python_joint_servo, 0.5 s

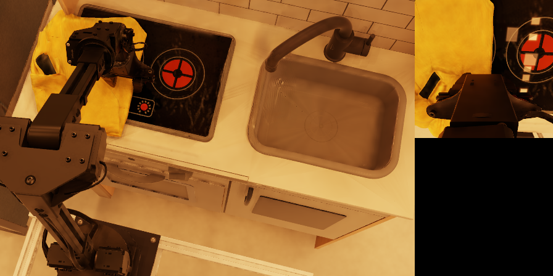R joints 7 10 30 0 47 6, 284 36 26, 2 2 -100, 3 -100 -2, 35. Camera -10 -163 796, 28 6 -96, 21 -98 0
arm.servo_j([0.121, 0.176, 0.515, -0.003, 0.820, 0.102])
arm.gripper.move(0.035)

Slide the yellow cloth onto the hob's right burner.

arm.servo_j([0.116, 0.201, 0.523, -0.007, 0.791, 0.106])
arm.gripper.move(0.000)
